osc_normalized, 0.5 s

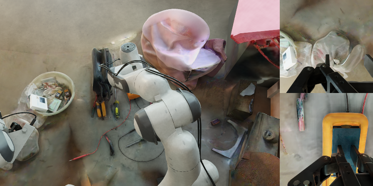R 579 -147 65, -8 -1 -100, -14 99 0, 19. L 284 382 342, 6 8 -99, -81 59 0, 63. Camera -10 -74 1315, 39 -8 -92, -20 -98 0

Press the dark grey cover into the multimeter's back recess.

[-0.007, -0.003, -0.079, 0.000, 0.000, 0.000, 0.55, 0.000, 0.000, 0.000, 0.000, 0.000, 0.000, -0.42]
